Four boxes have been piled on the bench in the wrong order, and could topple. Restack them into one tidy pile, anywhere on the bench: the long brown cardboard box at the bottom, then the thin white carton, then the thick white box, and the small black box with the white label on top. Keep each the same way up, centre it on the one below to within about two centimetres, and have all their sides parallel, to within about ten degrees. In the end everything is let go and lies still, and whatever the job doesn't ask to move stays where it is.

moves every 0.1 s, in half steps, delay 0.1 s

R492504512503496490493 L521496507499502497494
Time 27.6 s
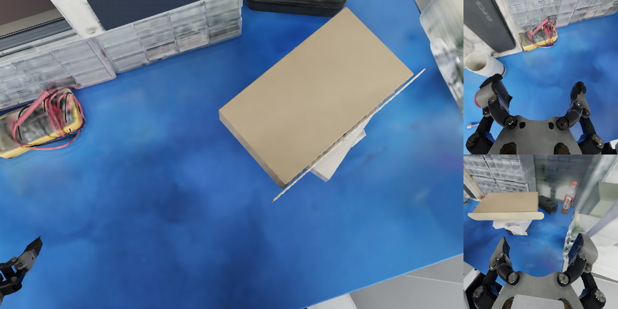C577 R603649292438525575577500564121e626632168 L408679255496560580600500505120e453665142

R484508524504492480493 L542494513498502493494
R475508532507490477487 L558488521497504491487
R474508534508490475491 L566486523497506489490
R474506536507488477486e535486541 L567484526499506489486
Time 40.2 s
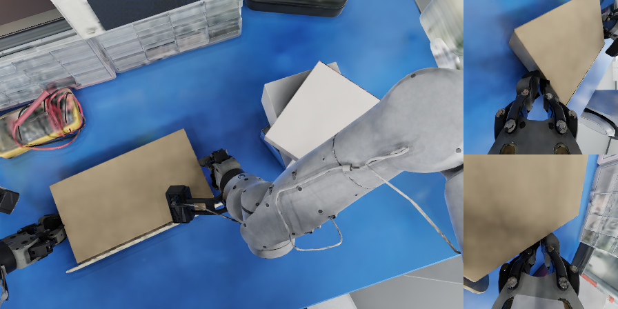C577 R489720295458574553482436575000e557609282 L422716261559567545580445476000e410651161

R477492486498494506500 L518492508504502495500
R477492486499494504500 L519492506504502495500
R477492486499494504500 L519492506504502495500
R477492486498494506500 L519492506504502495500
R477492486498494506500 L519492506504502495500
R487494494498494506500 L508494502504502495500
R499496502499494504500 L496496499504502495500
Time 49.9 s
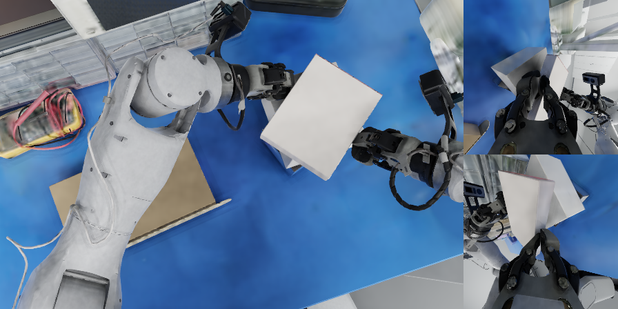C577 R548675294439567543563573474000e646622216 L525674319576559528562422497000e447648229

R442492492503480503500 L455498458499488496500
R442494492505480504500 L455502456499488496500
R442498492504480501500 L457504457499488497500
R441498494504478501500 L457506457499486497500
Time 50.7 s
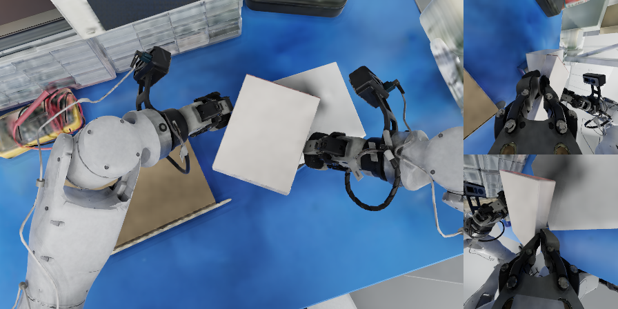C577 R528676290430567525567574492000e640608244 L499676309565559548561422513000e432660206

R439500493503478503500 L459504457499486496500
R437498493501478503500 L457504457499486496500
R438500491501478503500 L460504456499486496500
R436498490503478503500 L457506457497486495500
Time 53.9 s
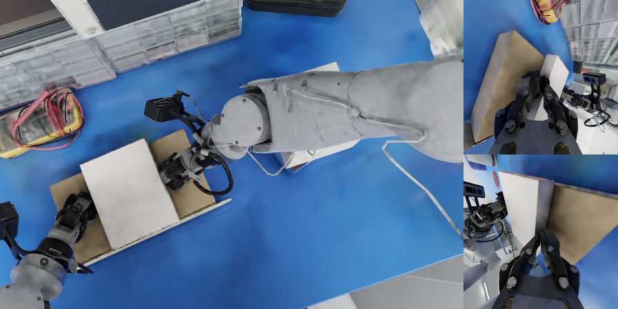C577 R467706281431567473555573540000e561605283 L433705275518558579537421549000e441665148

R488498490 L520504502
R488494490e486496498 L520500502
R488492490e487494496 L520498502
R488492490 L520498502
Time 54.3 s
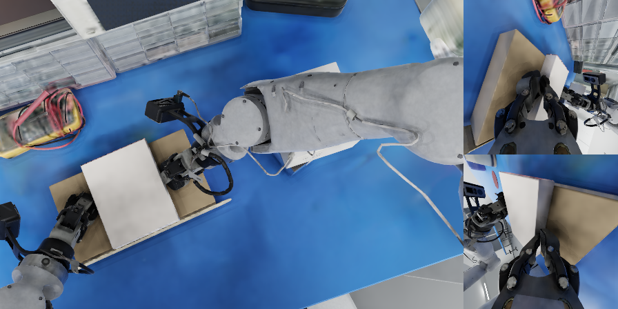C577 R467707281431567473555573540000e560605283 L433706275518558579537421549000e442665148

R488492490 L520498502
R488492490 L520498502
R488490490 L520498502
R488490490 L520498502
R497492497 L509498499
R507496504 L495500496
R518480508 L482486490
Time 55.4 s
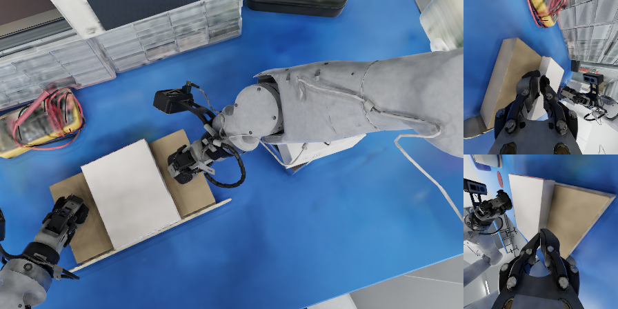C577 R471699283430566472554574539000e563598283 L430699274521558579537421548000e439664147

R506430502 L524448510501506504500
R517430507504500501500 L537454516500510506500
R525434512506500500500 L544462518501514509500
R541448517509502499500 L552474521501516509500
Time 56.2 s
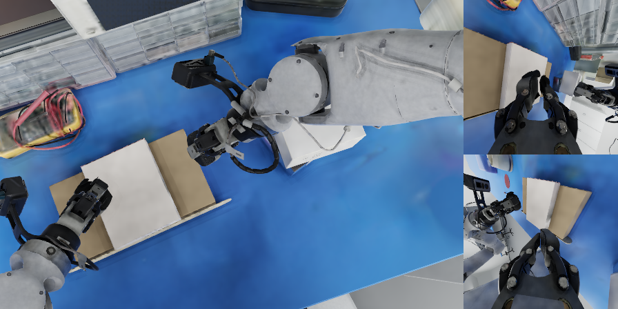C577 R484679288431569479555570545000e577579279 L446688279527560575552425541000e433664153

R564494525511504499500 L558492521502516507500
R564494525511506499500 L557494520502514507500
R564494525508506501500 L557494520502516507500
R564494525508504501500 L556494522502516507500
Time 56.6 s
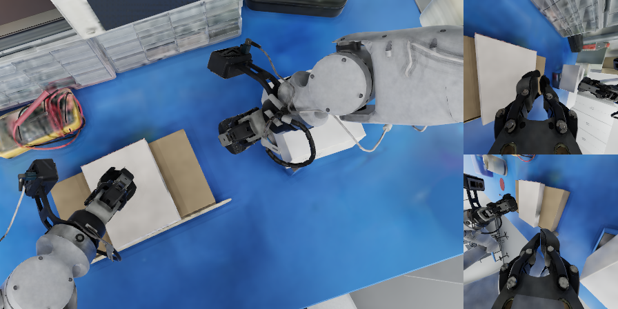C577 R496678293430571486557566548000e587575277 L458686283532560573560427534000e432665159

R565496525511506499500 L554496522504516508500
R564494525511506499500e559496481 L557496520504516508500
R564494525511504499500e561500480 L558496521502514507500
R563494526510506501500 L558496523502514507500
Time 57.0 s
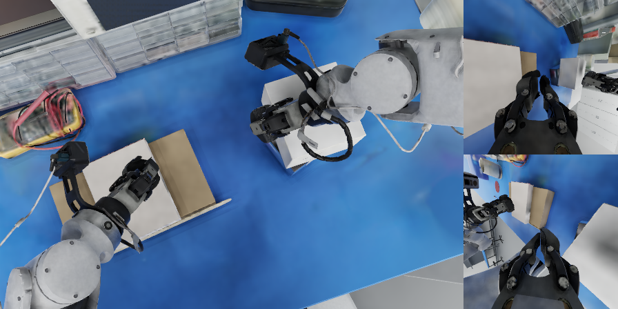C577 R510677298431572494559562552000e597573273 L469685287536561571567430525000e430666167

R564494525510506501500 L556494522504516506500
R564496525510506501500 L557494520504516506500e515508538
R562494524510506501500 L557496520504516508500e518508542
R562494524510506501500 L558494521503514505500
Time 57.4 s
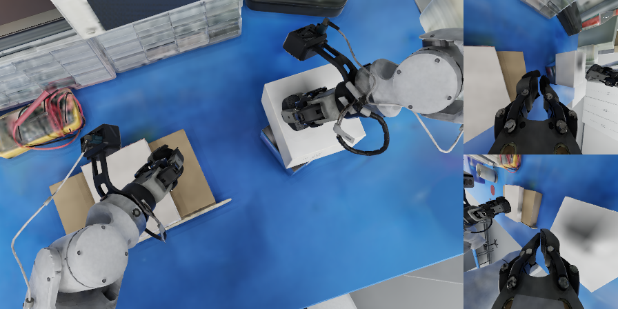C577 R523677304430572502561558554000e607573268 L480685291541561568573433516000e432668175

R564494525510506501500 L556494522504514506500
R564494525510508501500e554512469 L556496522504516506500
R563494526510508501500e555514467 L557496520504516506500
R562494524510506501500 L557494520504514506500
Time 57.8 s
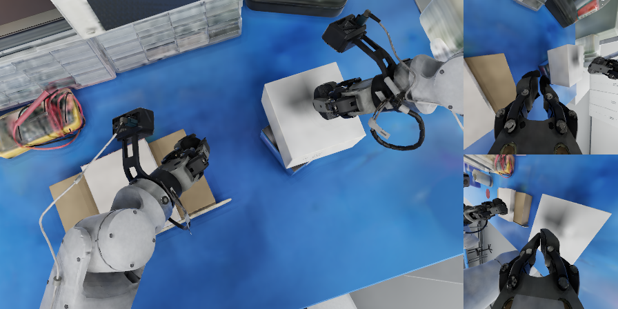C577 R535676309431571511564554556000e616574263 L491684295545561565577436507000e434668183

R563494526510506501500 L557494520504514506500
R562496528510508503500 L557496520504516506500
R560498528510508503500 L554496522504514506500
R539500517506506500500 L534498513503508503500
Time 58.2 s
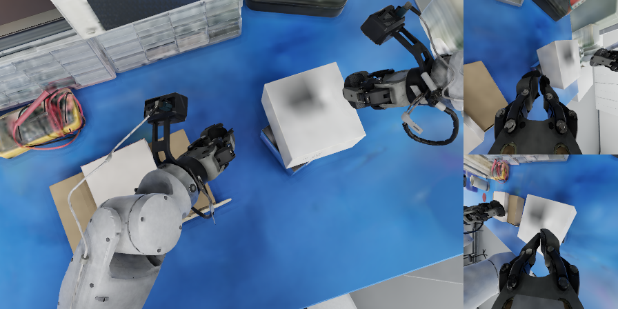C577 R548675314431570518565550557000e624576257 L502683299549560563579439497000e437668191

R531504514506504500500e522516484 L529498509503508503500
R532508512506502502500e523520486 L528498511503508503500
R534512513504504501500 L532496512503508503500
R526508510504504501500 L524498510503506503500e519502514
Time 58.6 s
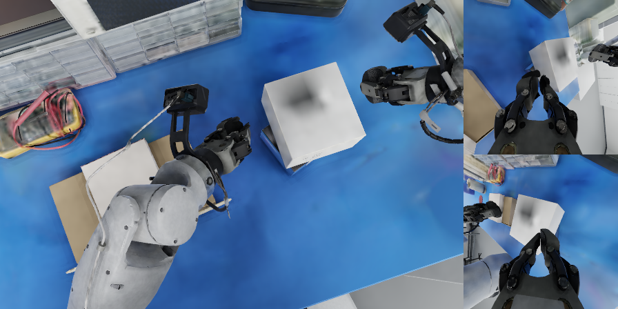C577 R555677316431569523567548557000e628578254 L508682301551560561580441491000e439667195

R517510507 L520498509504506501500e516502509
R509512505 L517500505
R506514502502500501500 L513502506500502500500
R504512501 L513500506501504503500
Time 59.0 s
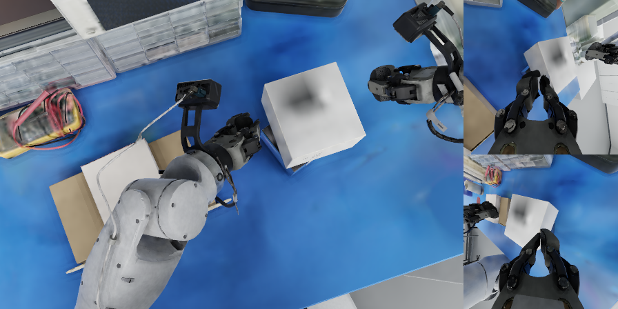C577 R558679318431568525567547557000e629580254 L512682303553559561580442487000e441668198

R504510501 L511498506
R503508503 L511498504
R503508503502502501500 L511500504500504500500
R504508501 L510500503
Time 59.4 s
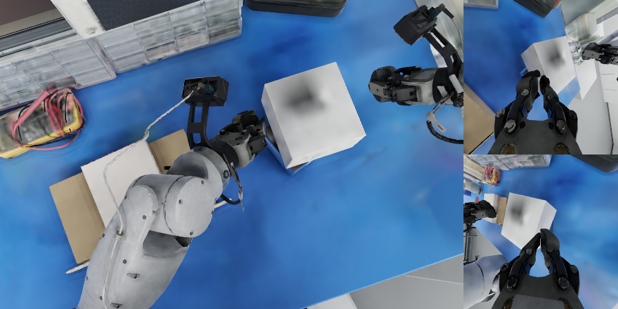C577 R559681319431568526567547557000e629582254 L515682303554559560580443485000e442667199

R503506499 L505500504
R501504498
hold
hold
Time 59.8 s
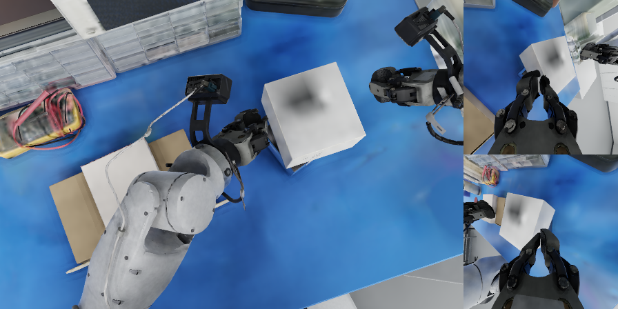C577 R560682319431568527568547557000e630583254 L515682304554559560580443484000e443667200

hold
R494522498 L506522502
R489542496 L510544503
R482556492 L518558504
R476556490 L525558506
R473534487 L530536505
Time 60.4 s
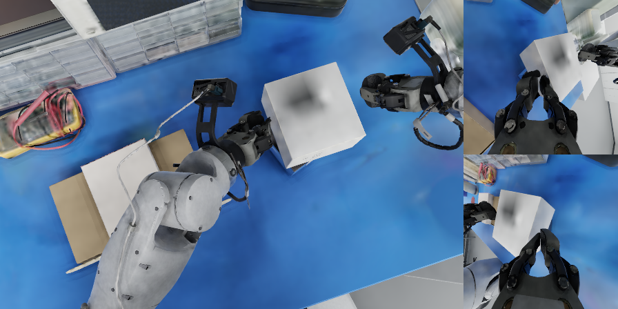C577 R557690318431567527568547557000e629587258 L518689305554559560580443484000e445668200

R473514487 L528516505
R476500490 L522500505
R482498490 L516498503
R485496489 L517494499
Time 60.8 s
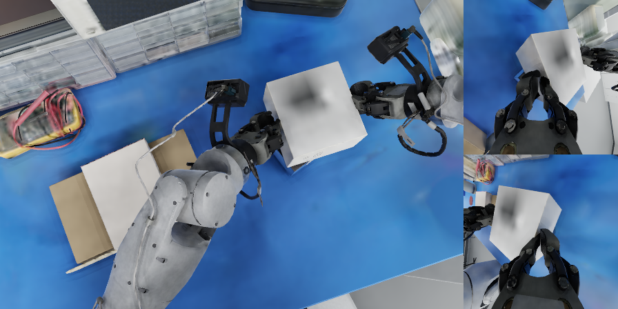C577 R553693317431568527568546557000e627588260 L522692306554560560581443485000e448668201

R480494485 L522492497
R480482483 L523480495
R478470483497496503500e514494483 L523466493
R478456484498496506500e518492476 L523450495
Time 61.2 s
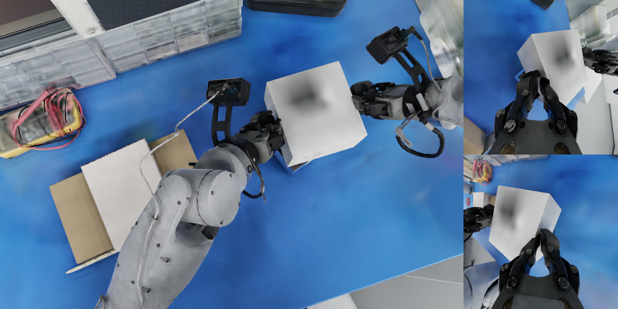C577 R553692316433569528570545556000e627587260 L522692307552561560582444487000e449668202

R478446489500496506500 L522440497505504497500
R479462487500494506500 L522454497505504497500
R479480487498494506500 L522472497504504495500
R480492483497496503500 L523484495502506494500e513504498
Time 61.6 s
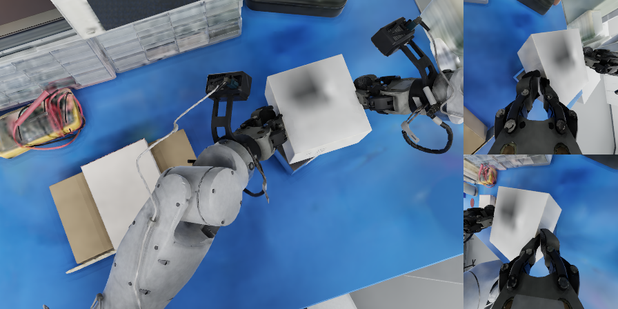C577 R553686317433569528570545556000e629585256 L522686307551561560582444487000e448667203

R480492485499496504500 L523484495503506497500
R478490483498494506500 L521486494503504497500
R478492483498494506500 L521486492501504496500
R478492483498494506500 L521486492502504494500
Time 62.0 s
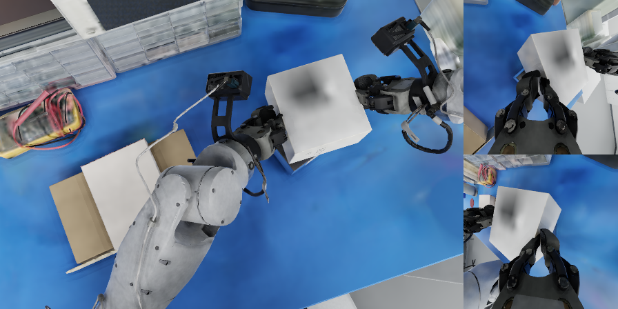C577 R553686317433569529570545556000e629585256 L522686307551561560582445486000e449667203

R480492483498496506500 L523484495502504494500
R480490485498496506500 L523484495504504495500
R478490484499494504500 L521484494503504497500
R478490484499494504500 L521484494501506496500
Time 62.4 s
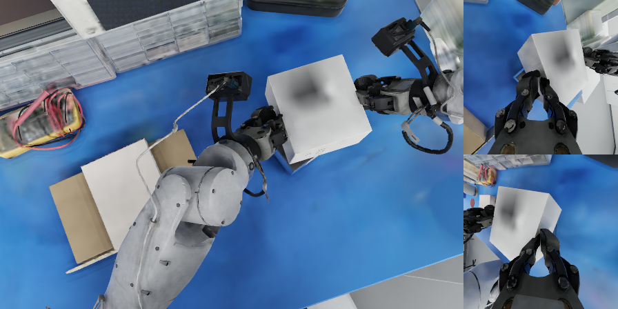C577 R553686317433569529570545556000e630585256 L522686307551561561582444487000e449667203

R478492483498494506500 L521484492501506496500
R478492483498496506500 L521484494504504495500
R478490484498496506500 L521484494504504495500
R478490483498494506500 L521486494501506496500
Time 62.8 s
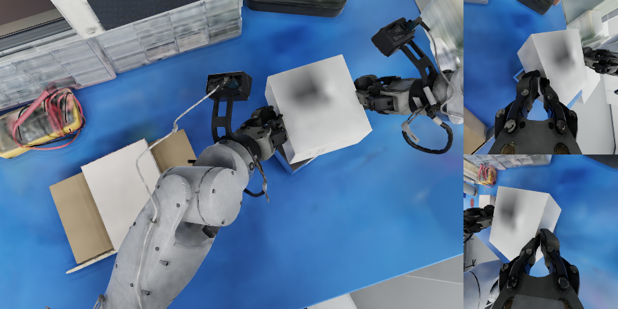C577 R553686317433569529570545556000e630585256 L522686307551561561582444487000e449667203

R478490483498494506500 L521486494501506496500
R480490485498494506500 L521484494503504497500
R480490485498496506500 L521484494504504495500
R480492485499496504500 L521486494504504495500
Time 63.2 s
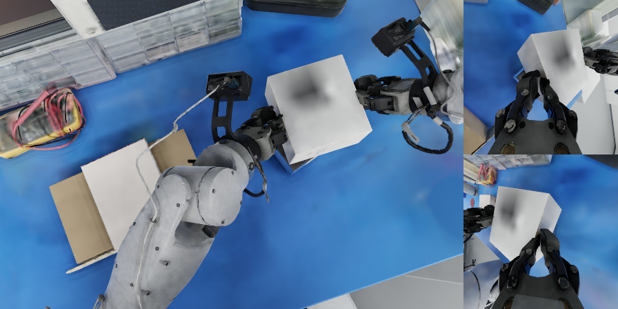C577 R553686317433569529570545556000e630585256 L522686307551561560582444487000e449667203

R478492483499496504500 L521486494501506496500
R478492483498494506500 L521486494501506496500
R478490484498494506500 L520484496501504496500
R478490484498494506500 L520484496504504495500
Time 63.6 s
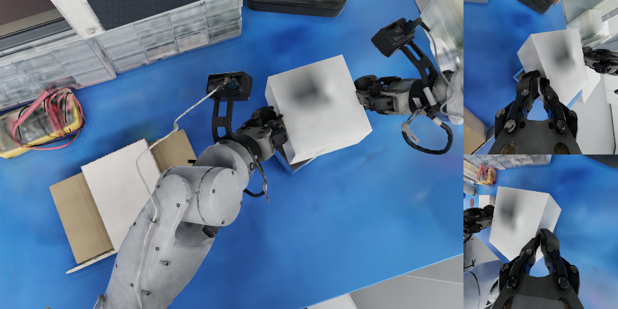C577 R553686317433569529570545556000e630585256 L522686307551561560582444486000e449667203

R478490484498494506500 L520484496504504495500
R478490484498494506500 L521486494501504496500
R478490483498494506500 L521486494501506496500
R478490484499496504500 L521484494503506497500
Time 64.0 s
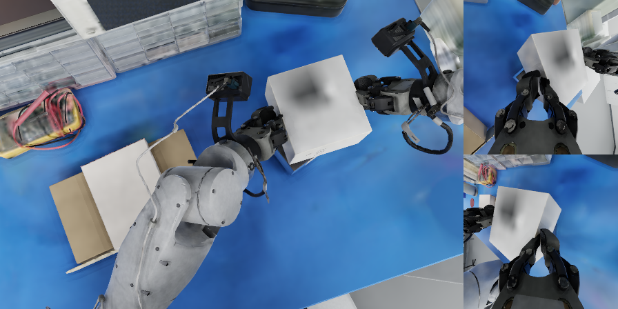C577 R553686317433569529570545556000e630585256 L522686307551561560582444487000e449668203

R478490484499496504500 L521484494504504495500
R478490483498494506500 L521484494504504495500
R478490483498494506500 L521486494501506496500
R478492483498494506500 L521486494501506496500
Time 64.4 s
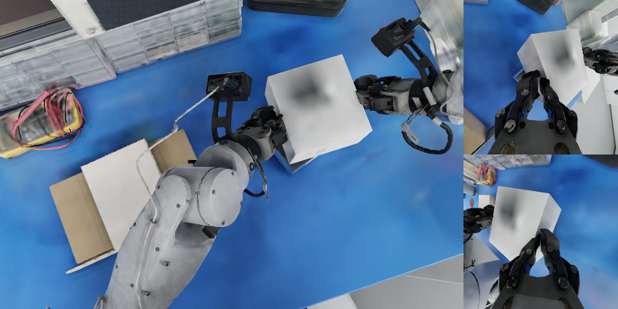C577 R553686317433569529570544556000e630585256 L522686307551561560582444487000e450668203

R478490484498494506500 L521484494503504497500
R478490484498494506500 L521484494504504495500
R478490484498496506500 L521484494504504495500
R478490483496496505500 L521486494501506496500
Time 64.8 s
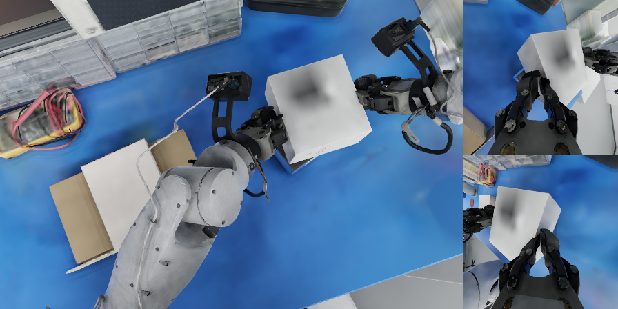C577 R553686317433569529570545556000e630585256 L522686307551561561582444487000e449668203

R478490483498494506500 L521484494501506496500
R478490484499494504500 L521484494501504496500
R478492484498494506500 L521486494504504495500
R478492484498496506500 L521486494504504495500
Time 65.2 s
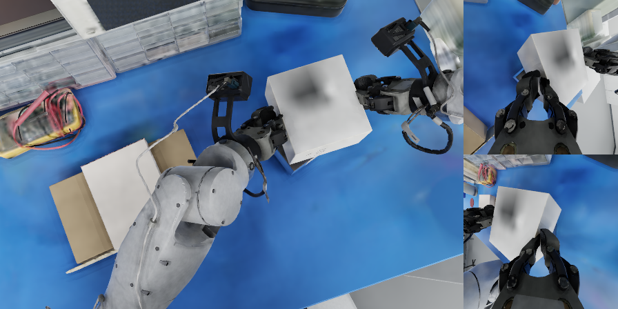C577 R553686317433569529570545556000e630585256 L522686307551561560582444487000e449667203

R480490485498496506500 L521484494501506496500
R478490483498494506500 L521484494501506496500
R478490483498494506500 L520484496503504497500
R478490483498494506500 L520486496504504495500
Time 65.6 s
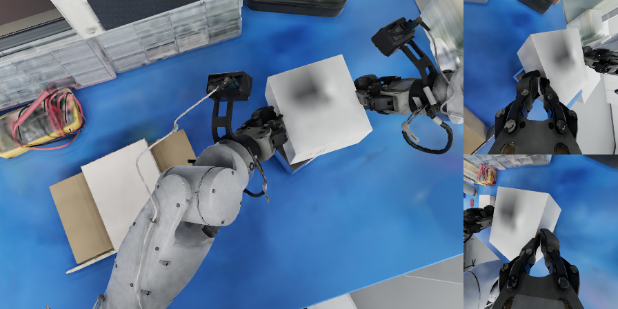C577 R553686317433569529570545556000e630585256 L522686307551561560582445486000e449667203

R478492483498494506500 L521486494502504494500
R478492483498496506500 L521486494501504496500
R478492483498496506500 L521486494501504496500
R480492483499494504500 L521486494501506496500
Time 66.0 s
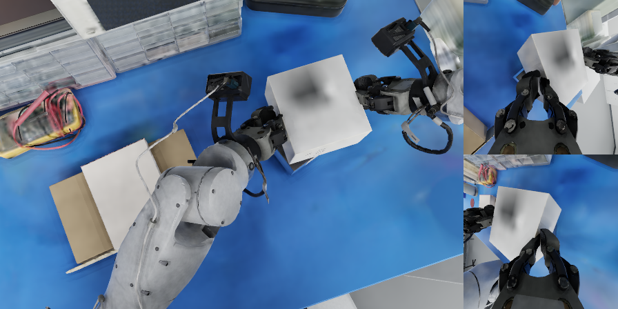C577 R553686317433568529570545556000e630585256 L522686307551561560582444487000e449667203

R480490485499494504500 L523486495503506497500
R480490485496496505500 L523484495504504495500
R480492485496496505500 L521484494504504495500
R480492485499494504500 L521486492501506496500
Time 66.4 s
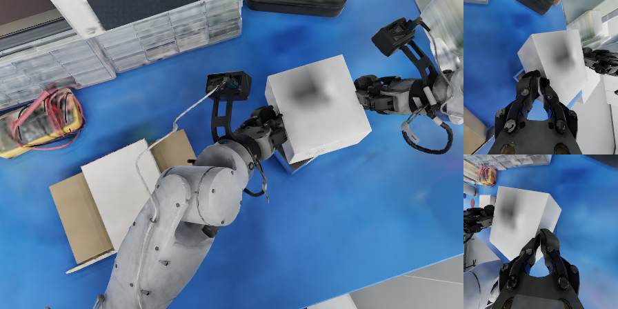C577 R553686317433569529570545555000e630585256 L522686307551561561582444487000e449667203

R480490485499494504500 L523484495501506496500
R478490484498494506500 L523484495503504497500
R478490484498494506500 L521484494504504495500
R480490485498496506500 L521484494504504495500
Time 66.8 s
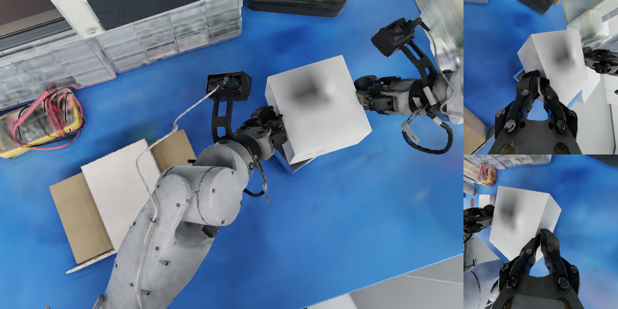C577 R553686317433569528570545556000e629585256 L522686307551561560582445487000e449667203

R480490485499496504500 L523484495501506496500
R480490485499494504500 L521484494501506496500
R478490484498494506500 L521484494504504495500
R480492485498494506500 L521484494504504495500
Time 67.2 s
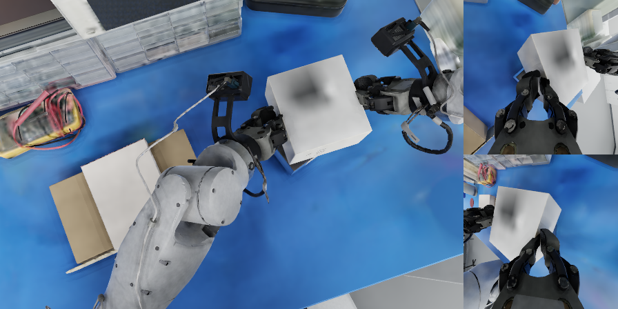C577 R553686317433569528570545556000e629585256 L522686307551561560582445487000e449667203

R478492484498496506500 L521486494501506496500
R478490484498496506500 L521484494501506496500
R478490484498496506500 L520484496503504497500
R478490484499494504500 L520484496504504495500
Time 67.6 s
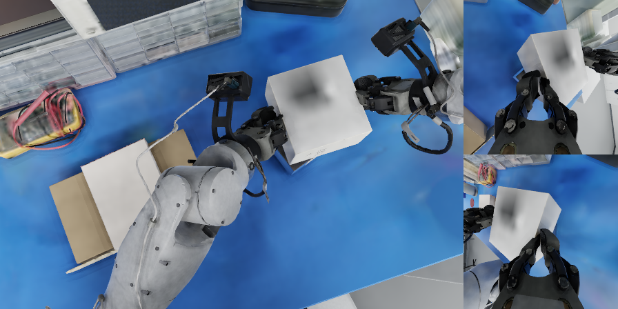C577 R553686317433569528570545555000e629585256 L522686307551561560582444487000e449667203

R478490484499494504500 L521484494504504495500
R478490484498494506500 L521486494501504496500
R478490484498494506500 L521484494501506496500
R478490484498494506500 L521484494503506497500
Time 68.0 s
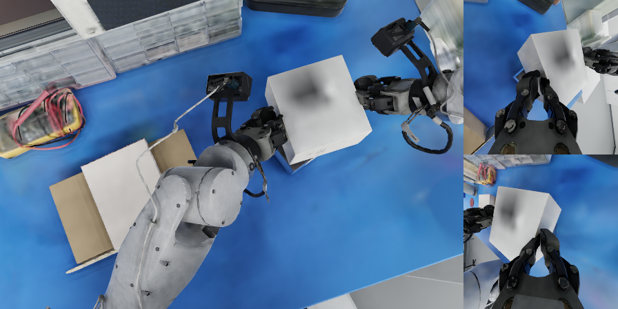C577 R553686317433569528570545556000e629585256 L522686307551561560582444487000e449668203

R480490485498496506500 L520484496504504495500
R480490485498496506500 L520484496504504495500
R478490484499494504500 L521486494501504496500
R478490483499494504500 L521486494501506496500
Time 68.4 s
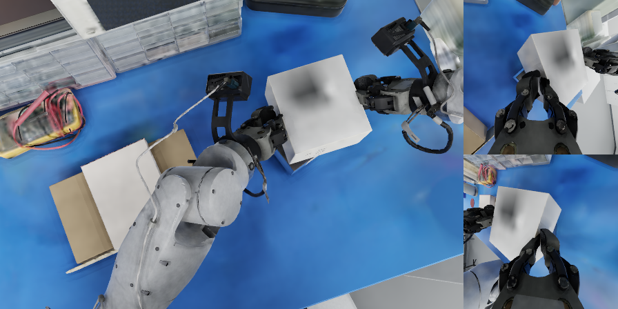C577 R553686317433569528570545556000e629585256 L522686307551561560582444487000e449667203

R478490484498496506500 L521484494503506497500
R480492485498496506500 L521484494504504495500
R478492483498496506500 L521486494502504494500
R478492483498494506500 L521486494501504496500
